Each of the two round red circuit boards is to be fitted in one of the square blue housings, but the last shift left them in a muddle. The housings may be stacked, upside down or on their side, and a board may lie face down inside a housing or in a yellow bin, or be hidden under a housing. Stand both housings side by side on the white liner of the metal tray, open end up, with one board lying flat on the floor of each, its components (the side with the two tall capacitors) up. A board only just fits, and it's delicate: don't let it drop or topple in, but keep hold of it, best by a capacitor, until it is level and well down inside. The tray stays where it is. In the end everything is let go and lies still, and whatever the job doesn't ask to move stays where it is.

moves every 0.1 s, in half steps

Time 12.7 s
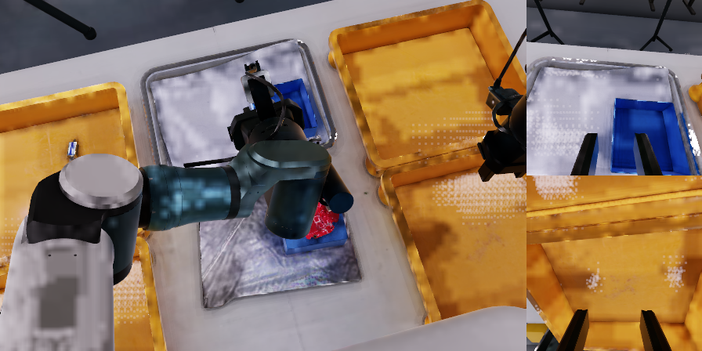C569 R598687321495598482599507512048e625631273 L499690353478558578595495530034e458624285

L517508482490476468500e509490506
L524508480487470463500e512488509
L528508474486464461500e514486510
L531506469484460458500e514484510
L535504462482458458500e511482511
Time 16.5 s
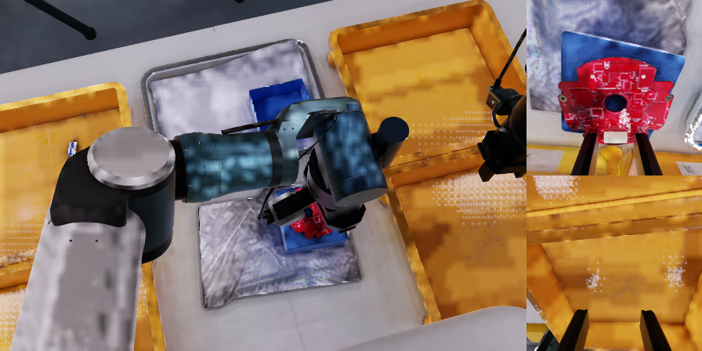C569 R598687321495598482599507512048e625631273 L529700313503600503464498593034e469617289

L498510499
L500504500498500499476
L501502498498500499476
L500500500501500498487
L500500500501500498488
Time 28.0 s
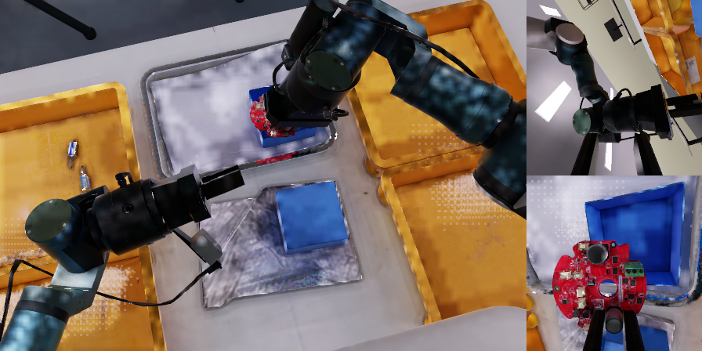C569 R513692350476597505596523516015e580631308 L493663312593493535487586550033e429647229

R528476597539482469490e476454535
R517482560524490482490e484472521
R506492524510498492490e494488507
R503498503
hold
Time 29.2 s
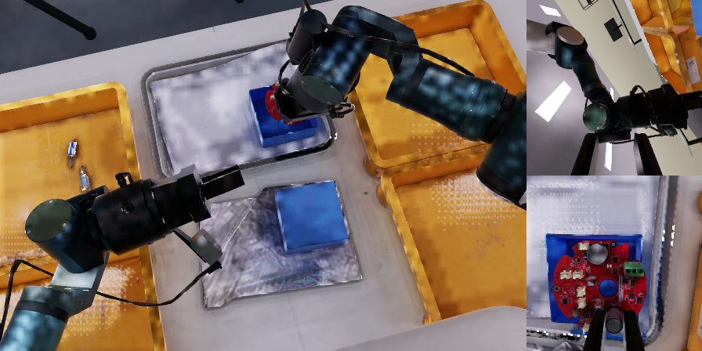C569 R520701357487597518596508526015e580629309 L493663312593493535487586550033e429647229

R500510494
R496500499
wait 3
R496516499e493506496
R498550501e482514491
R502560499e480516488
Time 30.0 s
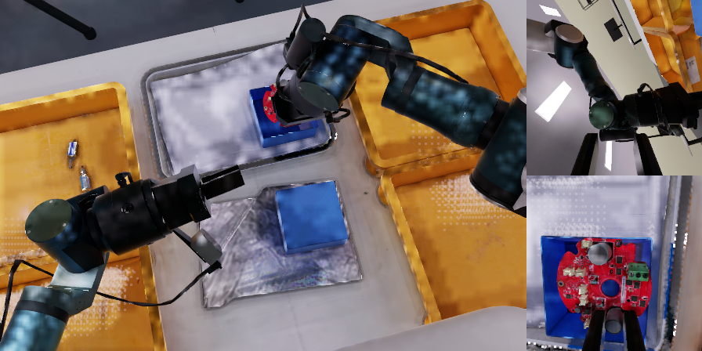C569 R518704358485597519596510527016e578631308 L493663312593493535487586550033e429647229

R509542490497500497490e490510491
R514556493497500497490e486512490
R514530487495500495490
hold
hold
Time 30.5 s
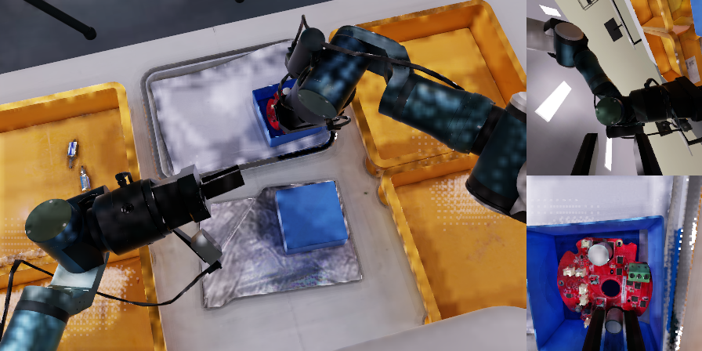C569 R520710357486597518596509526016e577632307 L493663312593493535487586550033e429647229

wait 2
R500502500497498503490
R499504502495496505490
R501504504493498504490
R497502503493496504490
R497502503492496506490
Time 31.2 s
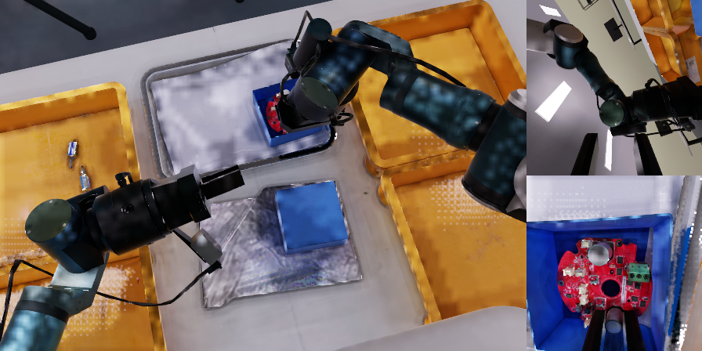C569 R520712357483598511595513529016e576631308 L493663312593493535487586550033e429647229

R497502503495498505490
R499502504495498505490
R495502503494494507490
R498502506495496505490
R497502503493496504490
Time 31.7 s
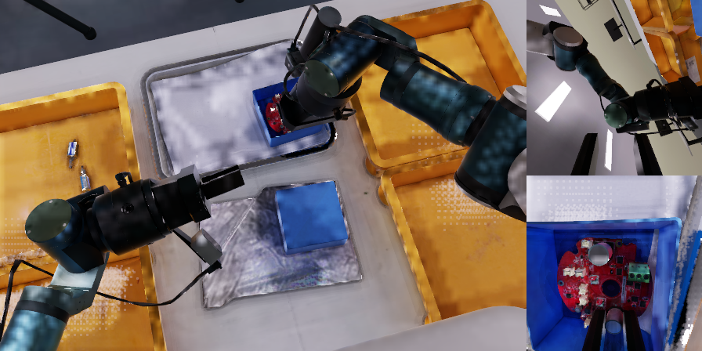C569 R520712357480598506593517532016e574631308 L493663312593493535487586550033e429647229

R495502503492496506490
R497500503495498505490
hold
hold
hold
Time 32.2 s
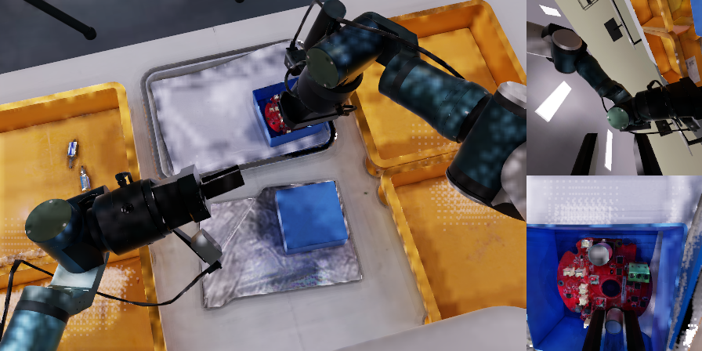C569 R519713358478597502592521533016e571630309 L493663312593493535487586550033e429647229

hold
hold
hold
R500502500
R500506500
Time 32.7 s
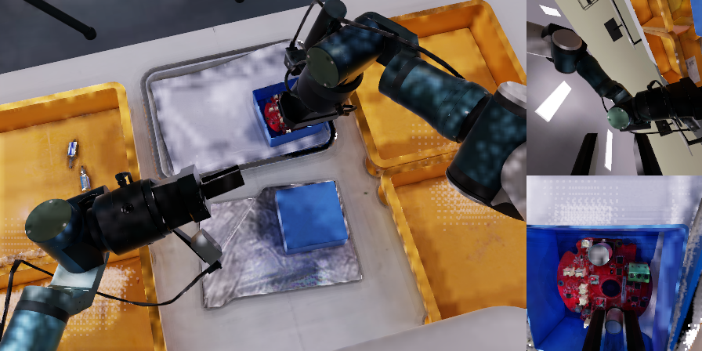C569 R519713358477597502592521533016e571630309 L493663312593493535487586550033e429647229

R500506500
R500504500
R499502502500500500514
R500502500500500500507
hold
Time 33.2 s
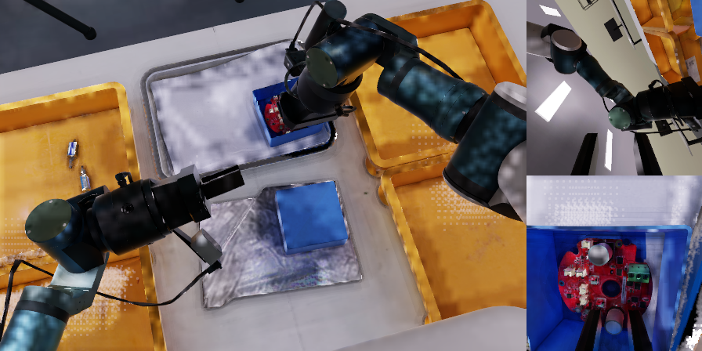C569 R519714358477597502592521533025e570630309 L493663312593493535487586550033e429647229

hold
hold
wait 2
R506460500
R511420499
R497442505506500500500
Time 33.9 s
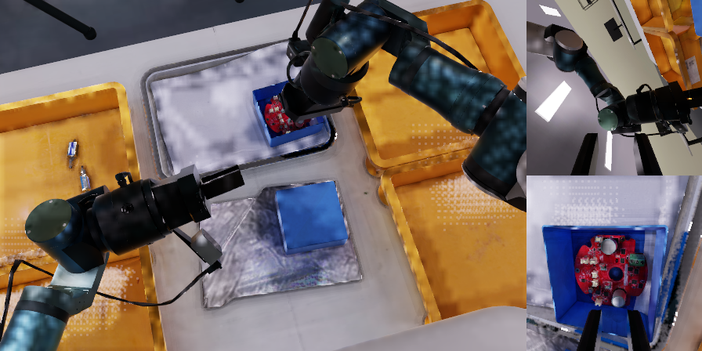C569 R520704358477597503592521532023e576628310 L493663312593493535487586550033e429647229

R481480501511500497500
R474494495512500495500
R472494495512500495500
R478496498509498496500
R478494498509498496500
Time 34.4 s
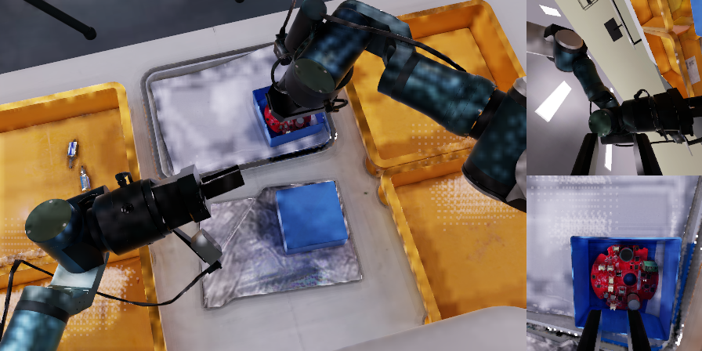C569 R514702358481597512593514533023e575629310 L493663312593493535487586550033e429647229

R478492498511500497500
R474492497509498496500
R478494498507500496500
R482494499507500496500
R484496498507500496500
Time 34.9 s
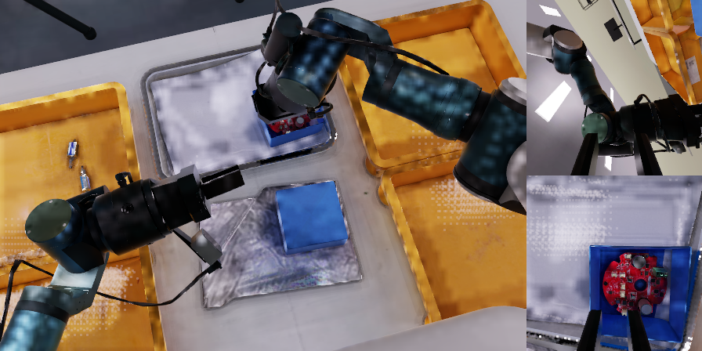C569 R509701358484597520594509533023e572629310 L493663312593493535487586550033e429647229

R486496498507500498500
R486496496
R488496499505498497500
R488496499507500498500
R488496499
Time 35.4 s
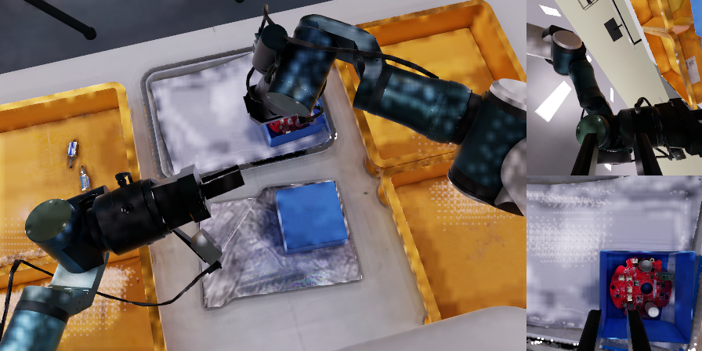C569 R506700358485596525594506533023e570629309 L493663312593493535487586550033e429647229

R490498497503498497500
R492498500505500497500
R492498500
R494498498502498499500
R494498498
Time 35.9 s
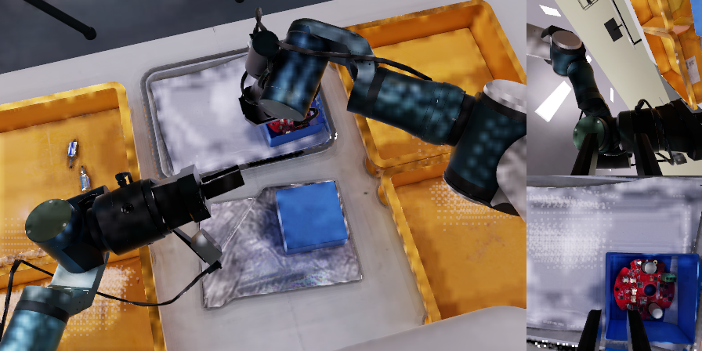C569 R505699358486595528594504533023e569629309 L493663312593493535487586550033e429647229

R494498498502500499500
R494498500
R492498498502500499500
R494498500505500497500
R494498498
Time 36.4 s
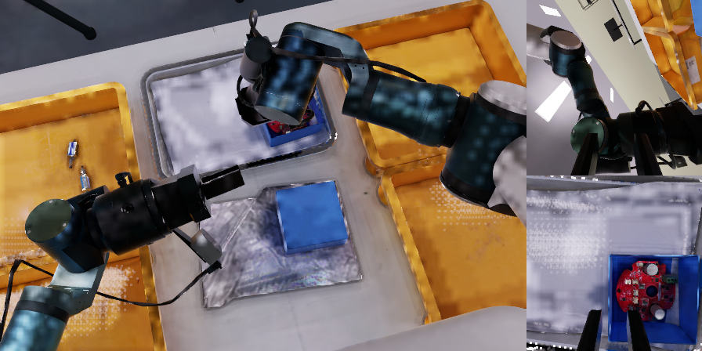C569 R503699358488595530595502533023e568629309 L493663312593493535487586550033e429647229

R494498498
R494498500
R494498500502500499500
R496498501
R494498498502498499500
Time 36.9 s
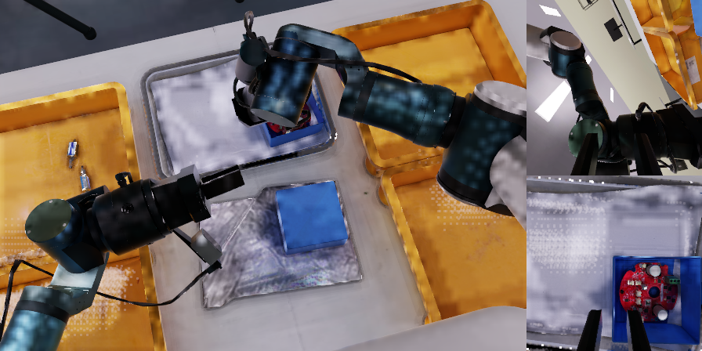C569 R502698358488594531595501533023e567629309 L493663312593493535487586550033e429647229

R496498499
hold
hold
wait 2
R497516503e488502497
R493550511e470510488
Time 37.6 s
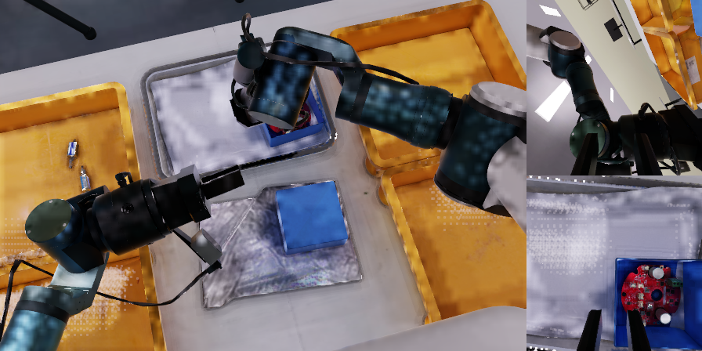C569 R501701358488594532594501533023e565629308 L493663312593493535487586550033e429647229

R495576511501502498500e458514480
R501566504e465510482
R502530501e484504491
R501506502
hold
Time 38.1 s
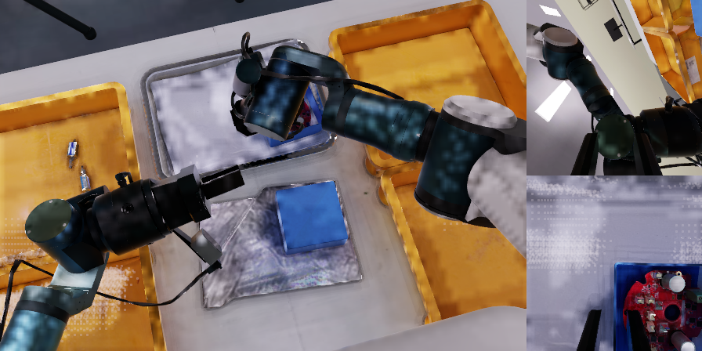C569 R501711359489594532595500532023e559631306 L493663312593493535487586550033e429647229

hold
hold
R499498502500500500477
R500498500500500500477
R500500500500500500491
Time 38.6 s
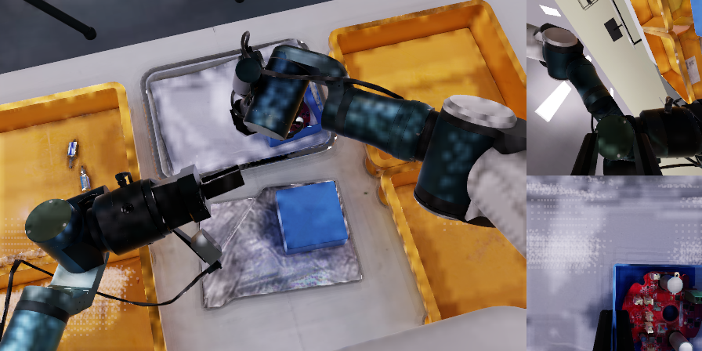C569 R501711360489594532595500533003e559631306 L493663312593493535487586550033e429647229

hold
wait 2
R496496499500504500498
R490494499500508500498
R482496499500510500498
R480500499500510500498
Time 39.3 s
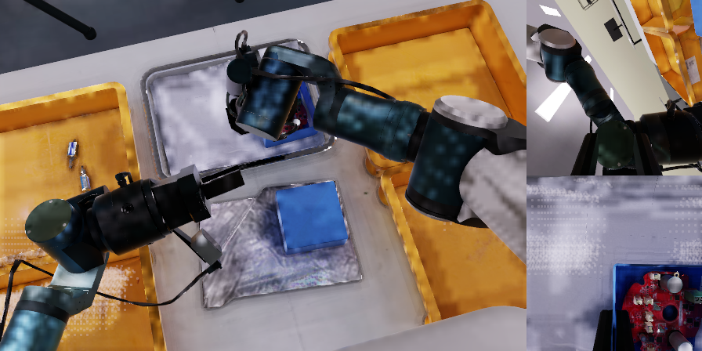C569 R499711359491594533596500527003e556630305 L493663312593493535487586550033e429647229

R486502498499506502498
R494502498
R498502499500500500520
R500502500500500500520
R500500500500500500513
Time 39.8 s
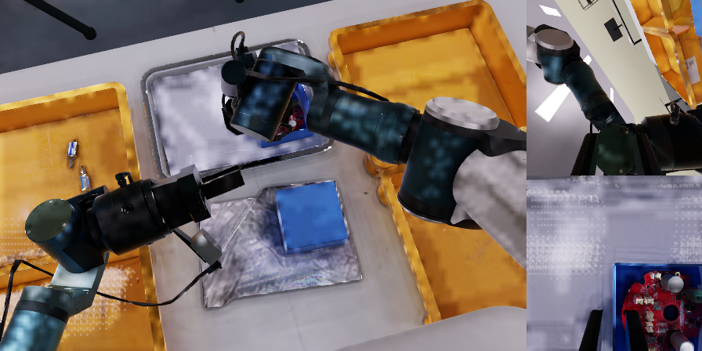C569 R498711359491594533597500525021e555630305 L493663312593493535487586550033e429647229

hold
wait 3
R502460492
R504422486
R502402494502500501506e543470534
R500396500500500500506e530460535
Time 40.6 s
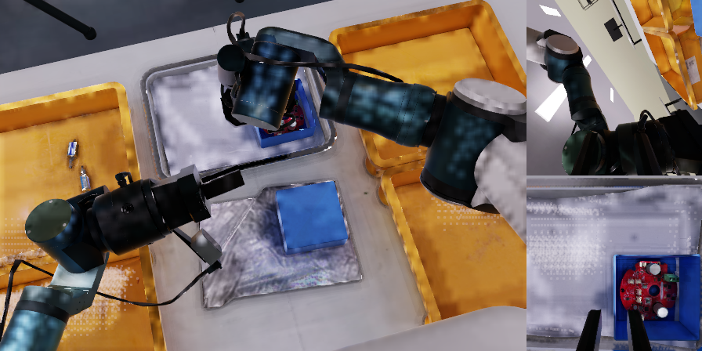C569 R498695357492594532597500525025e561627309 L493663312593493535487586550033e429647229

R498434506
R497480503
hold
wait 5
R503504497e505504497
R507514483498498501500e514516493
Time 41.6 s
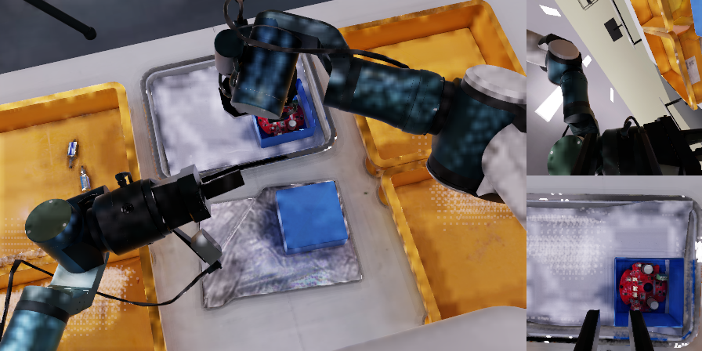C569 R498690357491594533597500526027e564626311 L493663312593493535487586550033e429647229

R513524466495496505500e529530485
R523532452492494506500e542542476
R533534440492494506500e553550467
R539532432492496508500e562556455
R548528428494498509500e569556444
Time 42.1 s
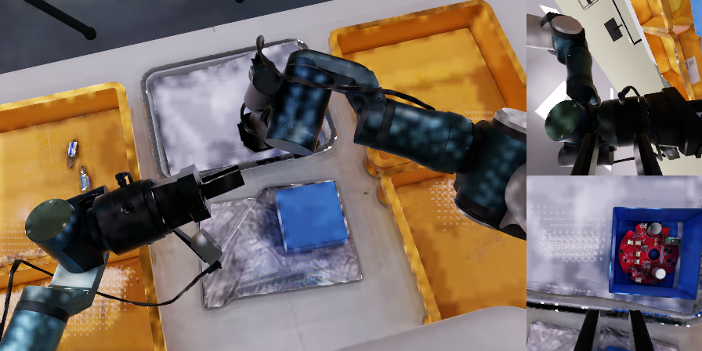C569 R506698342484595526595508530027e576637302 L493663312593493535487586550033e429647229

R559520429495500509500e576554433
R567510429497500510500e579548424
R574500433500504508500e580540418
R579492438502506507500e577530413
R580484443503506505500e573520412
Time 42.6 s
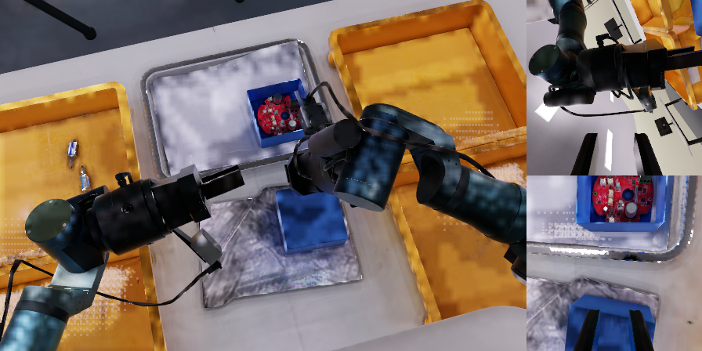C569 R524698324478594527595515528027e596647282 L493663312593493535487586550033e429647229

R580478449505508503500e567510414
R576472456506508502500e559502419
R569472461506508500500e548496428
R556474470506506500500e538492442
R541480478504504499500e528492458
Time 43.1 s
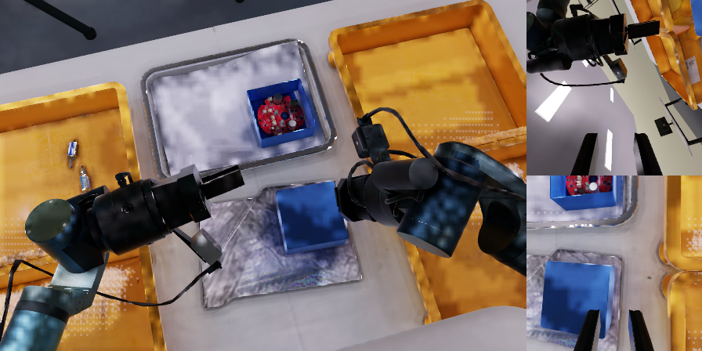C569 R539692314478592532596514524027e609648264 L493663312593493535487586550033e429647229

R525486490e515494475
R511494497e505498491
R504498501
hold
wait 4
R499516502e499502496
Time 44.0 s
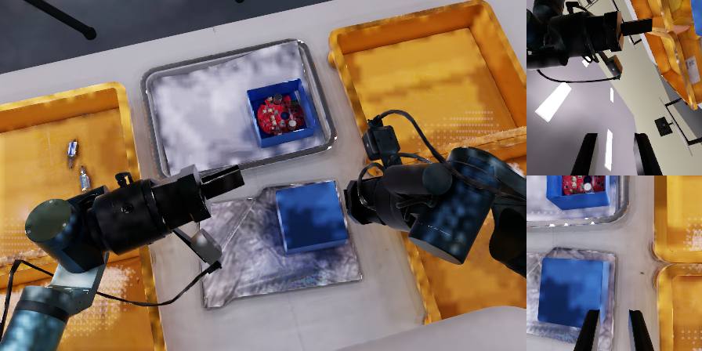C569 R543690313479592533596514523027e611647261 L493663312593493535487586550033e429647229

R501550502e500502484
R505580495e500502475
R506570491e500502477
R502534492e499502489
R499508496
